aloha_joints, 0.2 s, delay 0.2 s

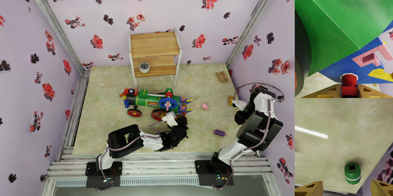R joints -35 98 76 -70 8 -56, 229 -498 101, -11 -10 -99, 36 -93 5, 45. L joints -75 117 60 40 -49 -64, 260 -140 123, 90 -39 -20, -11 -64 76, 14. Camera -129 44 961, 53 1 -85, -1 -100 -2
[-1.318, 2.044, 1.048, 0.705, -0.859, -1.116, 0.15, -0.615, 1.717, 1.327, -1.215, 0.141, -0.983, 0.49]

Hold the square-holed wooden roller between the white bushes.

[-1.318, 2.044, 1.048, 0.705, -0.860, -1.116, 0.12, -0.672, 1.671, 1.232, -1.160, 0.242, -1.102, 0.50]
